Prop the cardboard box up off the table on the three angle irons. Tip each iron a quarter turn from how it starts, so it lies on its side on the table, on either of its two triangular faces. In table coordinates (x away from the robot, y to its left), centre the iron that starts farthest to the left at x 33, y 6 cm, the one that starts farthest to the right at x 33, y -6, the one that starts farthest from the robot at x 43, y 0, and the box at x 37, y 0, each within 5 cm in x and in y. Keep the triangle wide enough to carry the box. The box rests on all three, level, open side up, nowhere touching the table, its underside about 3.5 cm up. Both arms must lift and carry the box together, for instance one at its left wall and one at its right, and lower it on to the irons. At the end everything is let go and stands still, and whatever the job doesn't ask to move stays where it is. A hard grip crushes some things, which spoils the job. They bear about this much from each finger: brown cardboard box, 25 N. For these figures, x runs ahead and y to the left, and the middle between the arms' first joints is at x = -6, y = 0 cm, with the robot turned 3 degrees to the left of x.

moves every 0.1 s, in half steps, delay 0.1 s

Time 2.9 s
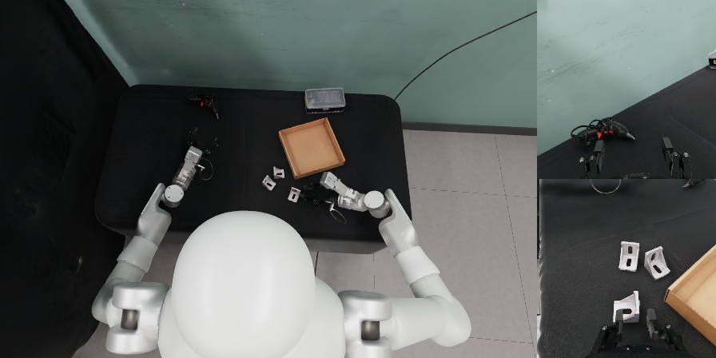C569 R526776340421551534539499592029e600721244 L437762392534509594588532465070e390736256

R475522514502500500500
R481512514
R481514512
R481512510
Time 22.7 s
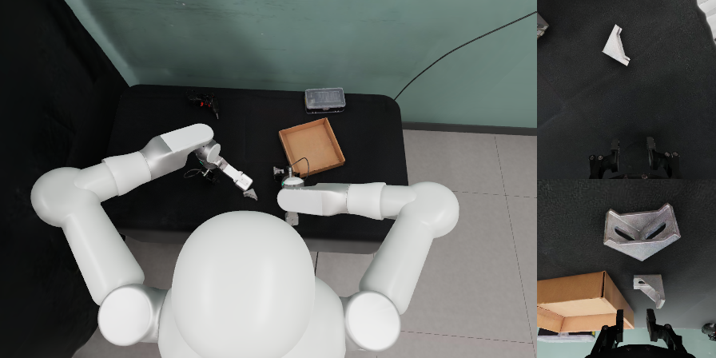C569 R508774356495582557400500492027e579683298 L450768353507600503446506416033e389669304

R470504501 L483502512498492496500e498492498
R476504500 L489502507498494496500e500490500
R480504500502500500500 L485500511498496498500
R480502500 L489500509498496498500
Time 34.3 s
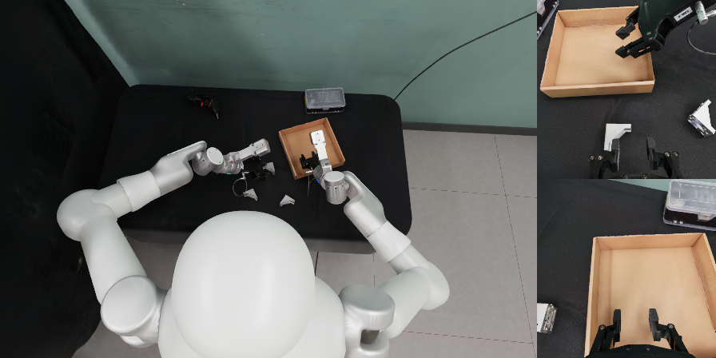C569 R532772374478567571596501529034e593722263 L493771361566572521530500405033e390695302

R570500546496500496500e505484516 L573506488
R547498530 L549506492
R545496532498502498500 L550506494
R551502538 L558510495
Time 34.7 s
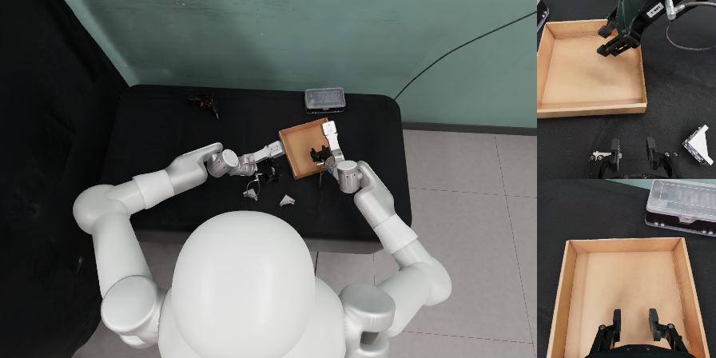C569 R543773381479569569596500529034e594720266 L504773360566572521530500405033e397698305

R558500541498500498500 L567508490e547528512
R545502528 L549506492e537524505
R536500525498500498500 L540506495
R532504521 L534508497
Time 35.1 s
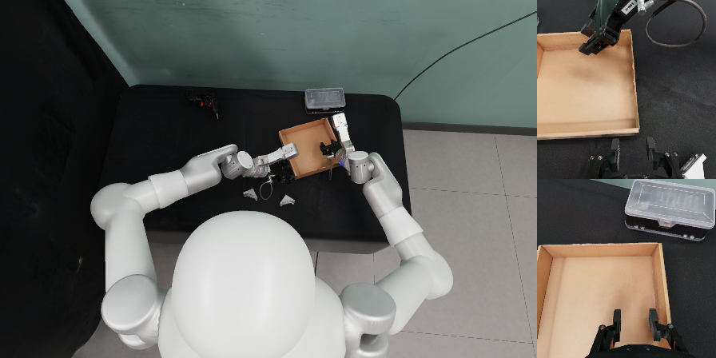C569 R552774388479571568596500530034e594717269 L515774358566572521530500405033e404701307

R528502522 L532508495
R520502516498500498500 L526506496
R515500513 L522504496
R511498511 L518504496
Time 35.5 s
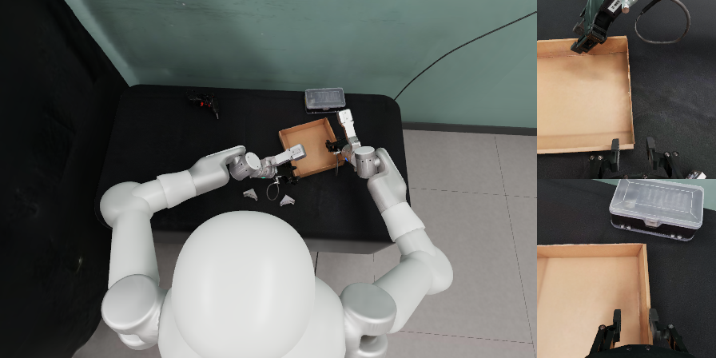C569 R557775391480572567596499529034e593716272 L520774358566572521530500404033e409702308

R511500511 L516504497
R511500511 L516504499
R511500511 L516504499
R509500507 L512504499
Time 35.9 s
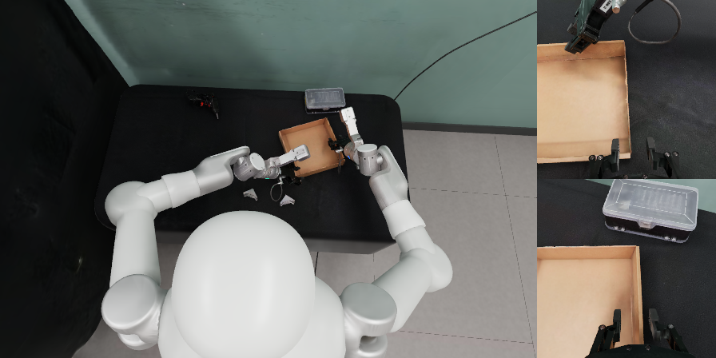C569 R559775393480572567596499529034e593715273 L523775357566572521530500404033e411703309

R505498506 L506504497
L504502500
hold
hold
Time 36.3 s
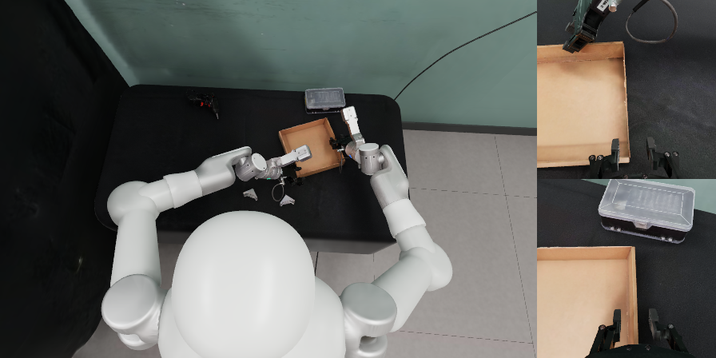C569 R560775393480572567596499529034e592715274 L524775357566572521530500405033e414703309

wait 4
R493518517 L515522509500504500500
R489532533 L526538518500508502500
R488526525 L519532512
R492518521 L517522509
R496520520 L519524506
